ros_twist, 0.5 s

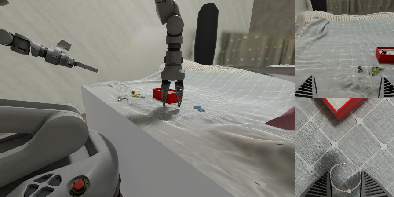R 578 -174 31, -1 0 -100, 72 -70 0, 60. L 337 273 180, 92 2 -38, 1 -100 -4, 119. Camera 119 -655 221, 54 81 -24, 83 -56 0

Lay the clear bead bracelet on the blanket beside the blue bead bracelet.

right_twist: {linear: {x: 0.001, y: -0.002, z: 0.002}, angular: {x: 0.00, y: 0.00, z: 0.00}}
right_gripper: {position: 0.056}
left_twist: {linear: {x: 0.004, y: -0.002, z: 0.002}, angular: {x: 0.00, y: 0.00, z: -0.01}}
left_gripper: {position: 0.117}
